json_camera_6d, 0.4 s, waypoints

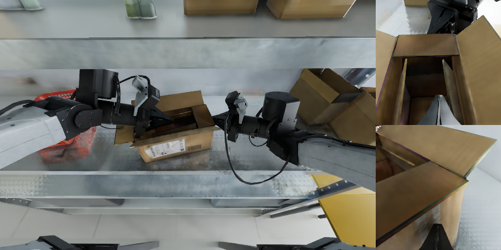R 84 -19 471, -85 -19 49, 47 -69 55, 0. L -56 -13 408, 91 11 40, 19 75 -63, 0. Camera 465, -1 -62 -78
{"right": {"position": [0.084, -0.019, 0.471], "rotation": [-0.238, -0.700, -0.674, 0.471, -0.690, 0.551], "gripper": 0.000}, "left": {"position": [-0.056, -0.013, 0.408], "rotation": [0.373, -0.648, -0.664, 0.189, 0.754, -0.630], "gripper": 0.000}}

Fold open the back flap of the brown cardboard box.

{"right": {"position": [0.085, -0.012, 0.472], "rotation": [-0.237, -0.708, -0.665, 0.479, -0.681, 0.554], "gripper": 0.000}, "left": {"position": [-0.012, -0.011, 0.450], "rotation": [0.613, -0.616, -0.494, 0.257, 0.747, -0.613], "gripper": 0.000}}
